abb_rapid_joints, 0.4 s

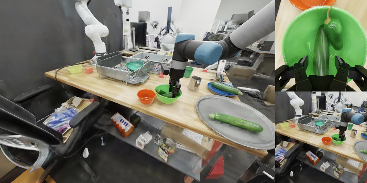R joints -187 -54 104 -140 -90 -66, 615 65 58, 0 0 -100, 86 -51 0, 57. Camera 263 480 386, 74 -39 -54, -46 -89 2
MoveAbsJ [-186.6,-53.5,103.7,-140.1,-89.8,-66.3], vmax, fine, tool0;
g_MoveTo 57.0;

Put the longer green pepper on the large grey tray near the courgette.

MoveAbsJ [-186.5,-53.0,103.7,-140.7,-89.8,-66.2], vmax, fine, tool0;
